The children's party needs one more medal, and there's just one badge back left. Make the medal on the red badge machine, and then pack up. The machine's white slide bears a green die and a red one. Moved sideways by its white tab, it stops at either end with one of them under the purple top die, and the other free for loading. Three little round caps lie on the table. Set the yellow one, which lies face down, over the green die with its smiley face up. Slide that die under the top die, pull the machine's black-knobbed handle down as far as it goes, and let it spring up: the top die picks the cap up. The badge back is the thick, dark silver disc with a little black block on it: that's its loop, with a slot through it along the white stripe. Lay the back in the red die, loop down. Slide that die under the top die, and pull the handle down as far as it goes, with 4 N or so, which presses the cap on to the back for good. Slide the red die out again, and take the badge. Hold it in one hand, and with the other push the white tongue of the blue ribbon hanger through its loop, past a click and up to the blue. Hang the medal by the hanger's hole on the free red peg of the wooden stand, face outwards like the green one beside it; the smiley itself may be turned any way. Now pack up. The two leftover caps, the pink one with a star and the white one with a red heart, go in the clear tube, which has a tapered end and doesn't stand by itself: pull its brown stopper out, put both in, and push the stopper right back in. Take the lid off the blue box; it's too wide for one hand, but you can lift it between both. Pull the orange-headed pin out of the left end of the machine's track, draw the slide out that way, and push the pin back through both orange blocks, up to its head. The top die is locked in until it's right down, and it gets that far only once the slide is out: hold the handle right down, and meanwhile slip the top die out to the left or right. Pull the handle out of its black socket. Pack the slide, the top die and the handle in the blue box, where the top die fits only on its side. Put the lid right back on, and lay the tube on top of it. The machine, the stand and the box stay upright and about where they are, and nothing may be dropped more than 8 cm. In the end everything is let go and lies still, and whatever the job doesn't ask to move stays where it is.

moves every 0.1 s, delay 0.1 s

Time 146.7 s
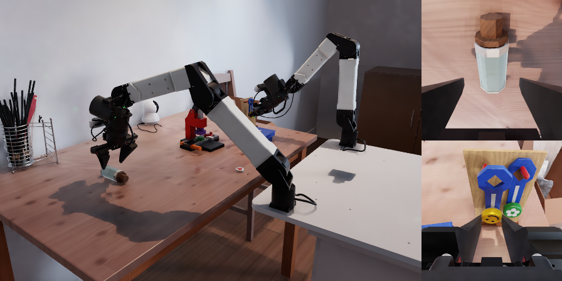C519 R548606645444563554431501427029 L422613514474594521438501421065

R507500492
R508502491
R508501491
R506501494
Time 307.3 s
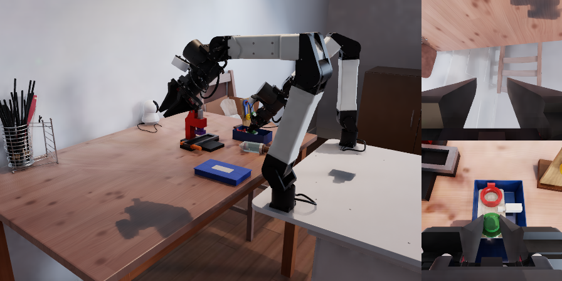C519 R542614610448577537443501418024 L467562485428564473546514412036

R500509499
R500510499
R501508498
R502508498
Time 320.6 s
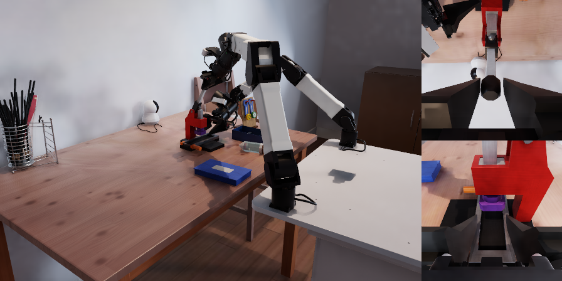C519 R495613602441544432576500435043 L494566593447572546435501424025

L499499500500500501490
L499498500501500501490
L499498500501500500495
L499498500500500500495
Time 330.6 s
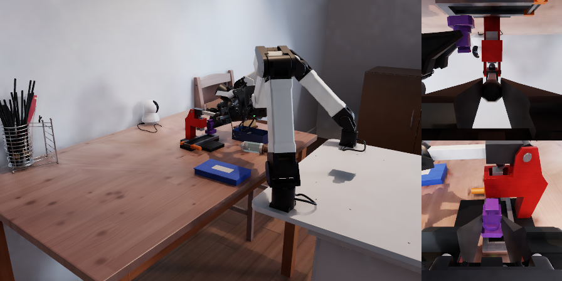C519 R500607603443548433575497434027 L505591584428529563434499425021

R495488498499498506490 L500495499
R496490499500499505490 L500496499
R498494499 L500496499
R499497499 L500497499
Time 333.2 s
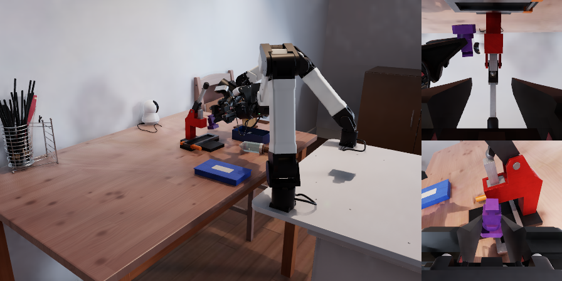C519 R502602602443549434562473426027 L510588580428528563434501425047

R509498502493513482490 L500501497
R509498501493513482490 L500501497
R510499501493513482490 L500501497
R510498501493513482490
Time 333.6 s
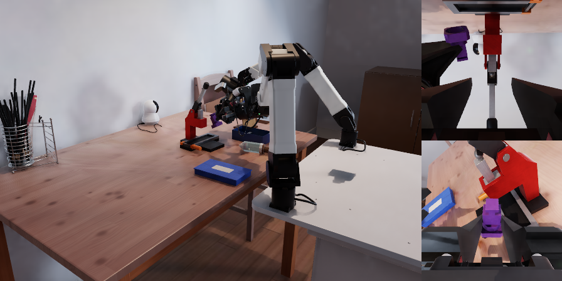C519 R506600602444555438542454422027 L510588580427528563435500424047

R510497502493513483490
R511497502494514483490
R511498502494514483490
R511498502494514483490
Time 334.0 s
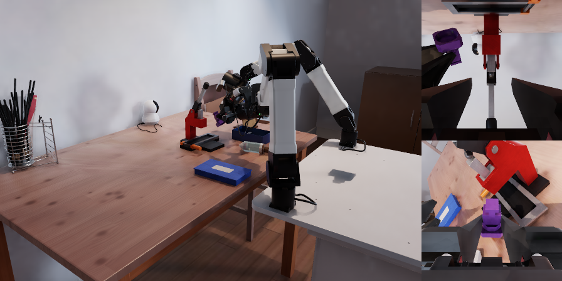C519 R509598602447561441518440422027 L510588579427528563435500424047

R511498502494515483490
R512497502494515483490
R512497502494515484490
R513498503494515484490
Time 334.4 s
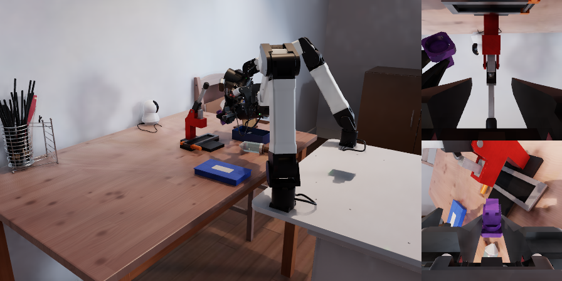C519 R514595602449566445489431428027 L510588579427528563435500424047

R513498503495515483490
R513498503495516483490
R513497503496516484490
R513497503496516485490
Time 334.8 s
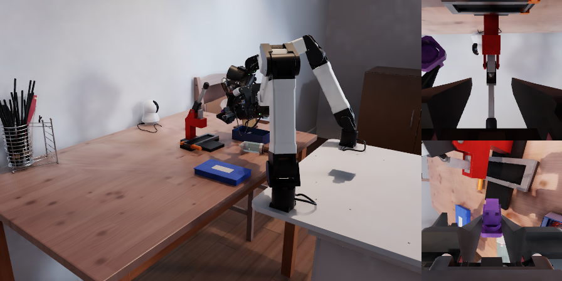C519 R518594602453571448466430437027 L510588579427528563435500424047

R514498503496516484490
R514499503496516484490
R515499503496517484490
R515499503496517485490
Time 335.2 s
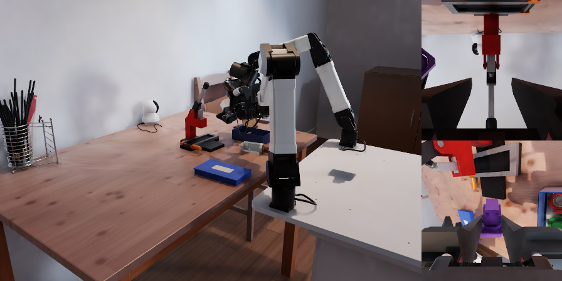C519 R522592602456576451442435451027 L510588579427528563435500424047

R515500503497517485490
R516501503497517485490
R516501503497518485490
R516501504497518485490
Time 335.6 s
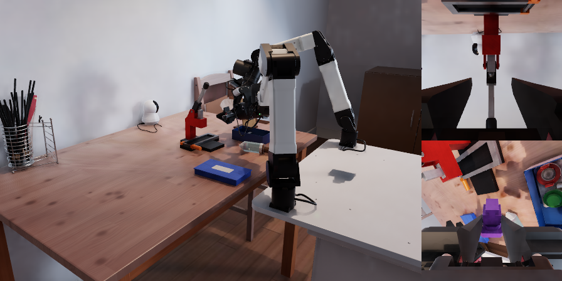C519 R527590602460580455423444469027 L510588579427528563435500424047

R516501504498518485490
R517502504498518485490
R518503504498518485490
R518504504498519486490
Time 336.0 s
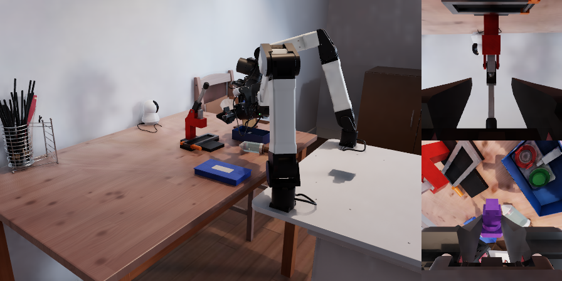C519 R533590602465584459409459493027 L510588579427528563435500424047

R518504504499519486490
R518505504499519486490
R519506504500519486490
R519507505500519486490
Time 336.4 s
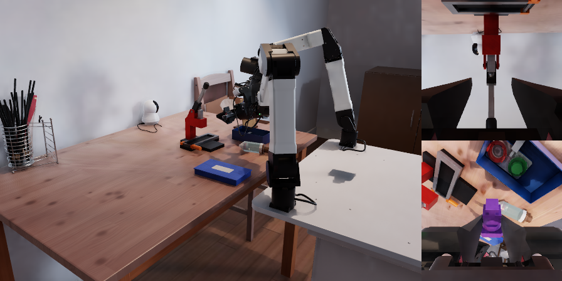C519 R539590602469587463405471513027 L510588579427528563435500424047

R519506505500519486490
R520508505500520486490
R520509505500520486490
R520510505501520487490
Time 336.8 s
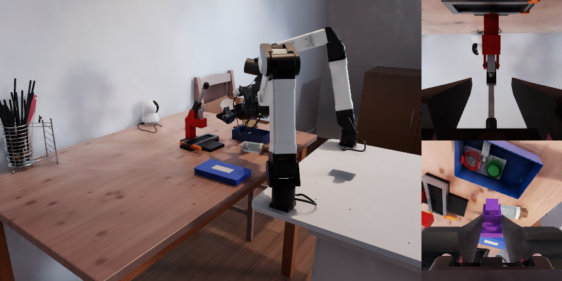C519 R544592602474591467408486535027 L510588579427528563435500424047

R520511505501520487490
R517515505502517489490
R514518505502513491490
R509514505503508494490
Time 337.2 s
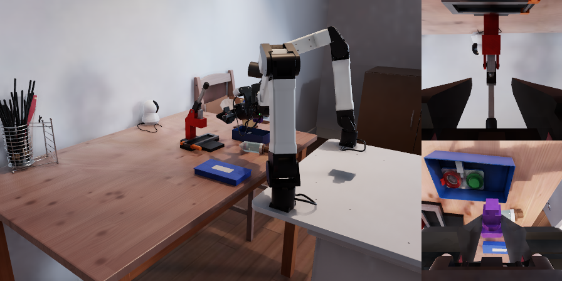C519 R551596602479593470416499555027 L510588579427528563435500424047

R505511505503504497490
R503511505503502498490
R503511505503501498490
R503511505503501498490
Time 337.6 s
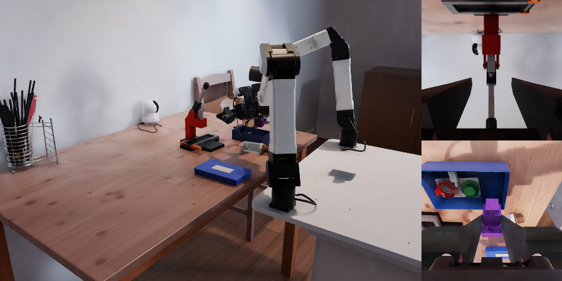C519 R552600602480594471419500559027 L510588579427528563435500424047

R503511505503501498490
R503511505503501497490
R503511505503500497490
R504510505503500497490
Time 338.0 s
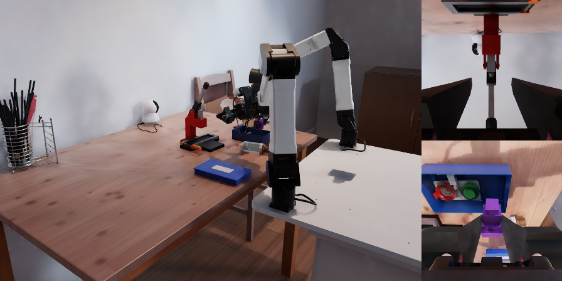C519 R551603602479594472419500559027 L510588579427528563435500424047

R504507505503500498490
R504504505503500498490
R503503505502500498490
R504503505502500498490
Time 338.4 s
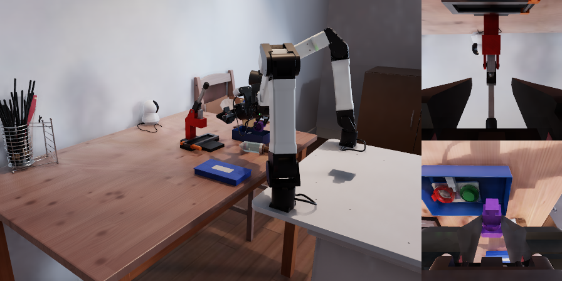C519 R551604602479594472419500559027 L510588579427528563435500424047

R504503505503500498490
R503502504502500498490
R502501502
hold
hold
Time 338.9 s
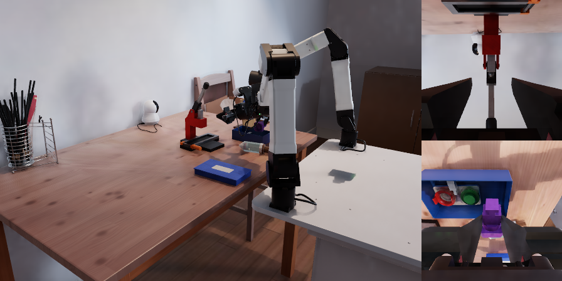C519 R552605603481594473419500559027 L510588579427528563435500424047

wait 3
R500503500
R500506500
R499509500500501500490
R499507500
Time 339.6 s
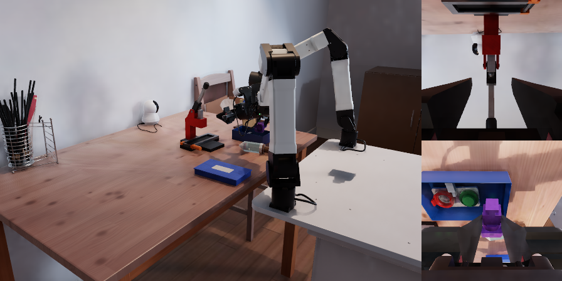C519 R553606603482595473419501559027 L510588579427528563435500424047

R499507500
R499507500
R499507500
R498507500
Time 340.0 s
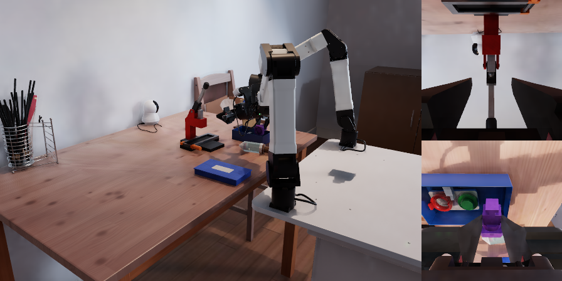C519 R553609603481595473419501559027 L510588579427528563435500424047

R498507500
R499506500
R499506500
R499508500
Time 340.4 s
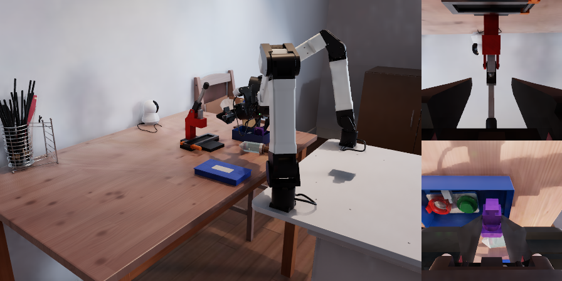C519 R552611603481595473419501559027 L510588579427528563435500424047

R499507500
R499506500
R499507500
R499506500
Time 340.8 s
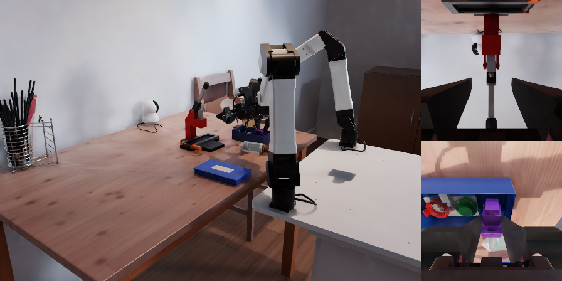C519 R552614603481595473419501559027 L510588579427528563435500424047

R498506499
R498506498
R498507498
R497507497
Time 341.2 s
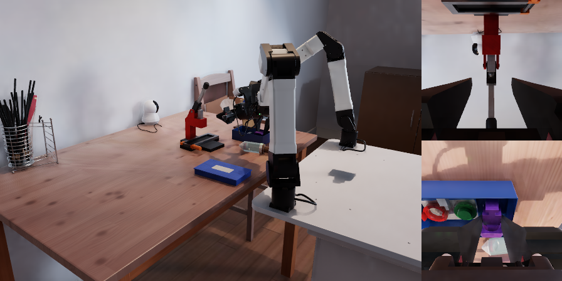C519 R552616603481595474420501560027 L510588579427528563435500424047

R497507497
R498507498
R499508499
R499508499
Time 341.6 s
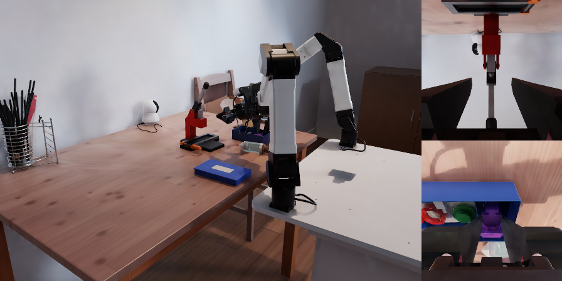C519 R552618603481595474420501560027 L510588579427528563435500424047

R500500500
R500500500
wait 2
R500501500500500500514
R500501500500500500506
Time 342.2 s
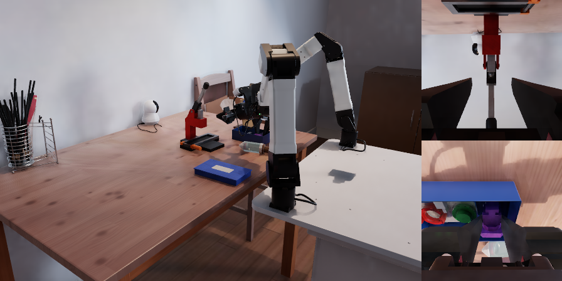C519 R551618603481594473420501560028 L510588579427528563435500424047

hold
hold
hold
hold
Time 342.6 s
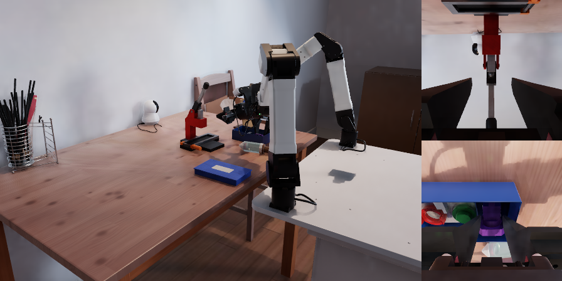C519 R551618603481594473420500560033 L510588579427528563435500424047

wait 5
R502491502
R504482505
R505479506500500500512
R504481506500499500512
R505482505500499499507
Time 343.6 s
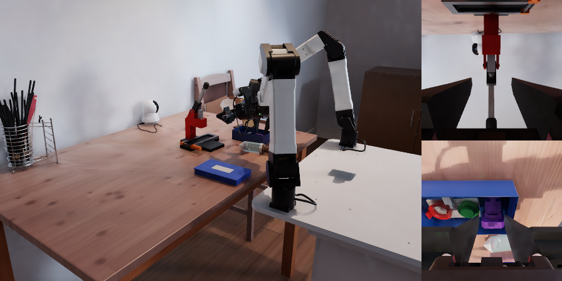C519 R552613604481594474420500560041 L510588579427528563435500424047

R505481505
R500481504500496504500
R495482502501492508500
R489483500501488512500
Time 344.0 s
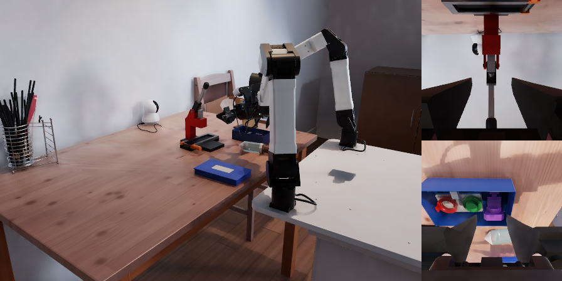C519 R552607606479594473419499558044 L510588579427528563435500424047

R485484499502485515500
R483485499503484516500
R482485500503484517500
R481485500504485517500
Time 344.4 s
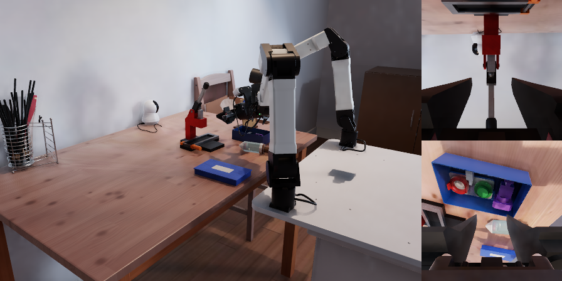C519 R547602605468590470411482541044 L510588579427528563435500424047

R480484500505485518500
R480484500505484518500
R481485500505484518500
R481485500506485517500
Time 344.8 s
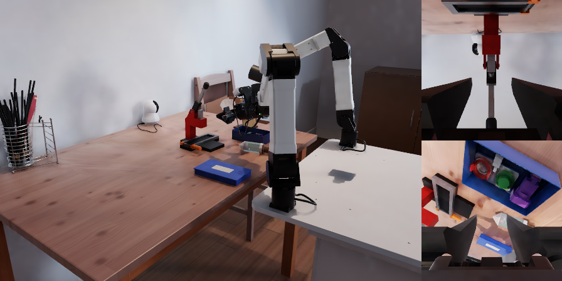C519 R541598605456584467410462523044 L510588579427528563435500424047

R481485500507485517500
R481485500507485518500
R481485500507485518500
R481486501508485518500
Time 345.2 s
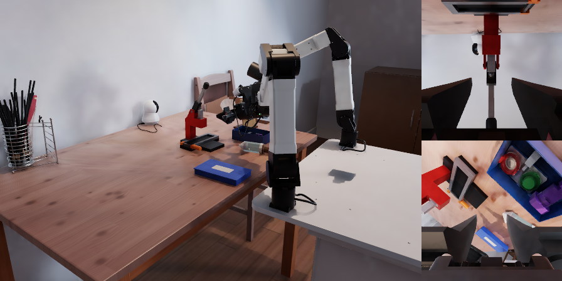C519 R535594605448578465416447507044 L510588579427528563435500424047

R481486501508485518500
R481485501509486518500
R482485501509486519500
R482485501509486519500
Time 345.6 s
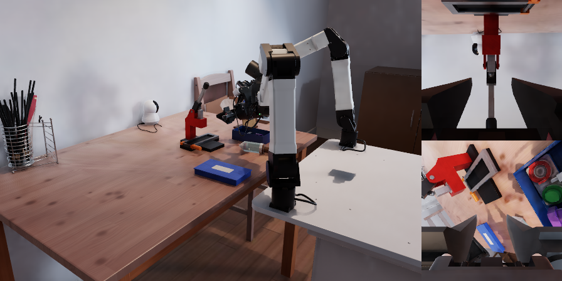C519 R530591605440570462428432488044 L510588579427528563435500424047

R482485501509486519500
R483485501510487519500
R483485501511487519500
R483485501511487519500
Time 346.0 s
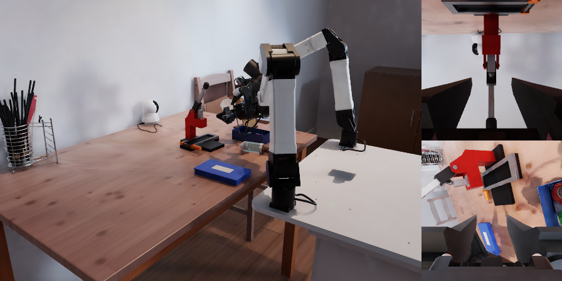C519 R524588605433561459446421471044 L510588579427528563435500424047

R484486500511487519500
R485485500511487519500
R485485501511488520500
R485485501512488520500
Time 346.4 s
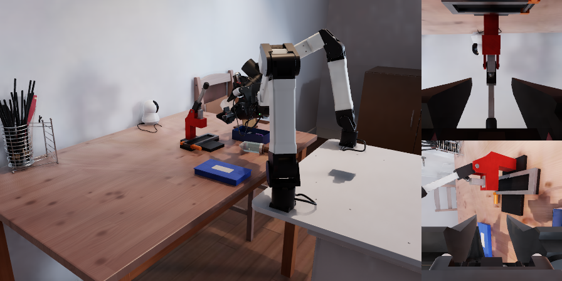C519 R519585605428553455468417455044 L510588579427528563435500424047

R486485501512488520500
R487486500512488519500
R487486500512489520500
R487486500513489520500
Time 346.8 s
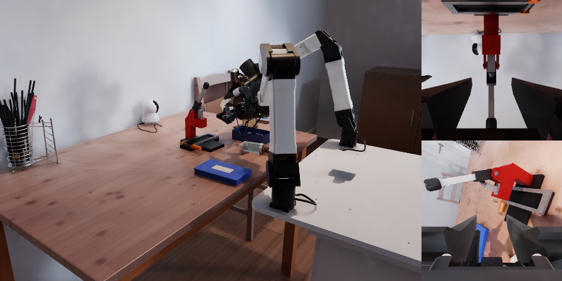C519 R514582605424544451491419441044 L510588579427528563435500424047

R488486500513489520500
R489487500513489520500
R490487500513489520500
R490487500513490520500
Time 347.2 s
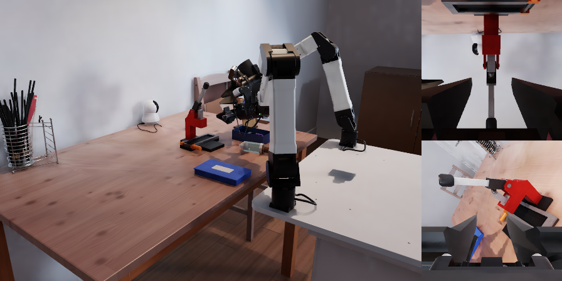C519 R510579605422535448515429431044 L510588579427528563435500424047

R491487500513490520500
R492487500513490520500
R492488500513491520500
R493489500514491521500
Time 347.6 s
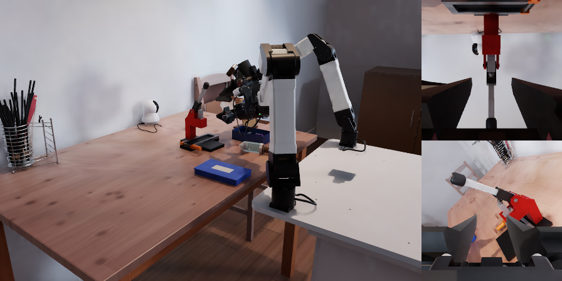C519 R507577605422525443538447424044 L510588579427528563435500424047

R493489500514491521500
R494489499514491520500
R495490499513491520500
R495491499513492520500
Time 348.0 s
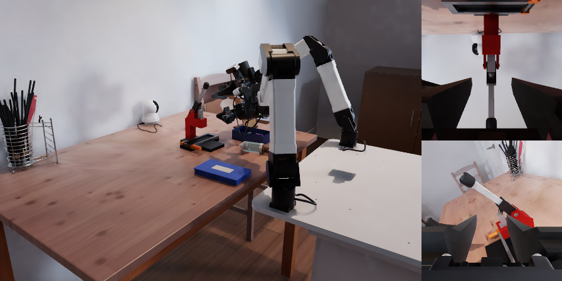C519 R504575605423518439555469422044 L510588579427528563435500424047

R496492500513492520500
R496492500514492520500
R497492500514492520500
R498493499513492520500
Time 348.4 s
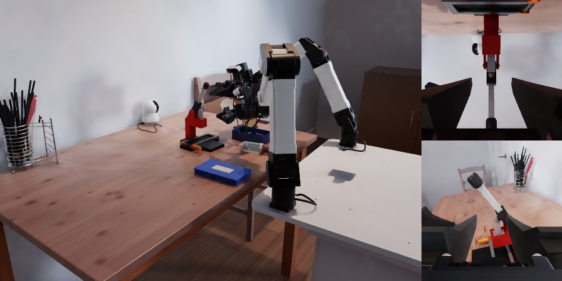C519 R503573605425512435565491424044 L510588579427528563435500424047

R498494499513493520500
R499495499513493520500
R499495499514493520500
R500495499513493520500
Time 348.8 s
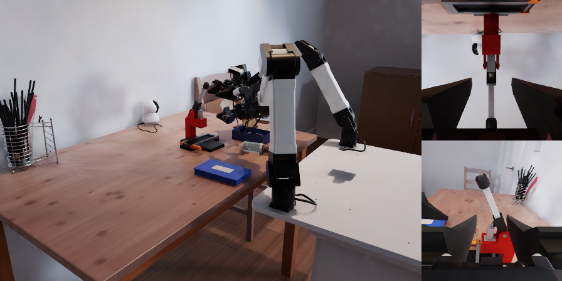C519 R501573604429505430569521431044 L510588579427528563435500424047

R500496500513493520500
R498497497512494518500
R496497494511495516500
R494498490507496510500
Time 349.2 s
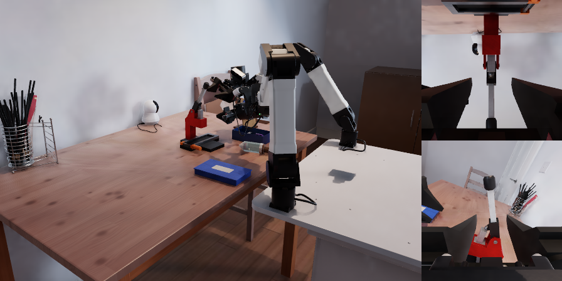C519 R500572604432501426567542439044 L510588579427528563435500424047

R493498488503497505500
R494499489501498502500
R494499493
R494499494
